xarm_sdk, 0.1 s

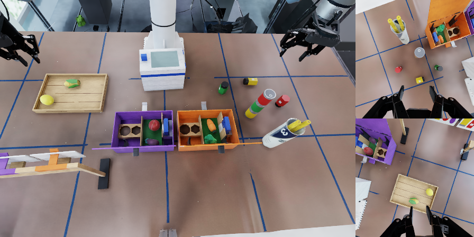R 349 -508 296, 1 -1 -100, 32 -95 1, 40. L 368 514 316, 1 0 -100, -36 -93 0, 75. Camera 850 -8 793, -43 7 -90, 7 100 5
right.set_servo_cartesian([349.2, -508.1, 295.7, 179.6, -0.2, 18.7])
right.set_gripper_position(390)
left.set_servo_cartesian([367.6, 514.3, 316.3, -179.9, -0.4, -21.1])
left.set_gripper_position(728)

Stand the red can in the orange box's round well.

right.set_servo_cartesian([349.4, -508.3, 295.5, 179.7, -0.2, 18.7])
left.set_servo_cartesian([417.2, 491.0, 278.5, -179.6, -0.2, -25.8])
